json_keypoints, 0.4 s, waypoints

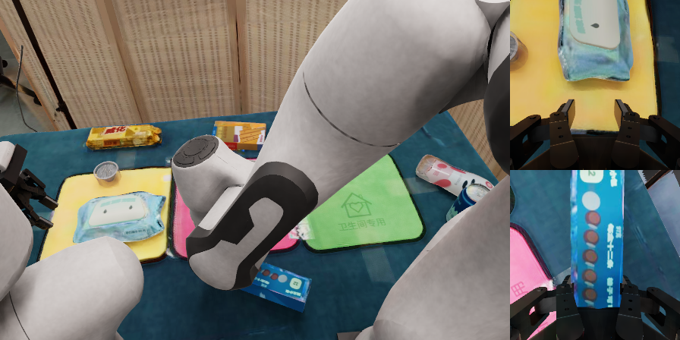R 171 15 74, -6 -15 -99, -90 43 -1, 41. L 341 441 76, 3 -43 -90, -100 -8 0, 47. Camera -183 -1 771, 66 -3 -75, -7 -100 -2
{"right": {"points": [178.4, 32.2, 192.1, 198.5, 1.4, 73.8, 143.0, 27.6, 73.5]}, "left": {"points": [337.8, 492.7, 184.1, 307.9, 438.9, 75.8, 374.4, 444.0, 75.6]}}

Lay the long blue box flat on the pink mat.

{"right": {"points": [339.7, 69.1, 195.4, 341.2, 46.3, 77.1, 321.7, 55.4, 77.0]}, "left": {"points": [337.7, 492.7, 184.3, 308.2, 438.9, 75.9, 374.3, 444.0, 75.7]}}
